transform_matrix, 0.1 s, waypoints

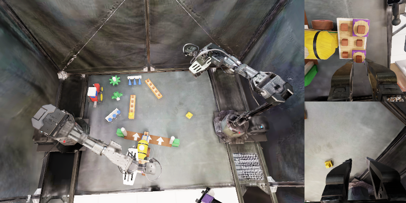R 270 -275 175, 0 1 -100, 58 -82 -1, 27. L -203 111 109, -1 0 -100, -99 14 1, 21. Camera -276 10 1033, 42 -2 -91, -5 -100 0
right matrix: 0.816 0.577 -0.004 0.270 0.577 -0.816 0.006 -0.275 0.000 -0.007 -1.000 0.175; gripper: 0.027
left matrix: -0.143 -0.990 -0.006 -0.203 -0.990 0.143 -0.001 0.111 0.002 0.006 -1.000 0.109; gripper: 0.021

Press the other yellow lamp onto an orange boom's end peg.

right matrix: 0.756 0.654 -0.002 0.184 0.654 -0.756 0.004 -0.232 0.001 -0.004 -1.000 0.124; gripper: 0.057
left matrix: -0.143 -0.990 -0.009 -0.203 -0.990 0.143 -0.006 0.111 0.007 0.008 -1.000 0.120; gripper: 0.029
